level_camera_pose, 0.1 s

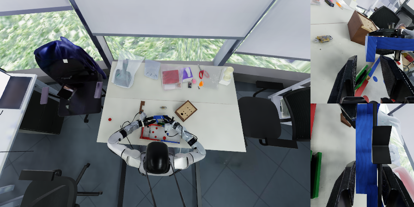R 80 1026 230, -73 31 61, 20 -75 63, 29. L 9 1020 218, 94 13 33, 34 -54 -76, 33. Camera 1122, 1 95 32, 100 -1 0
R520756308427531561520425563029 L502755304594513533534446424033

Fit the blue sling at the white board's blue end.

R517756308424529558517423561000 L502754305594513533534447423032
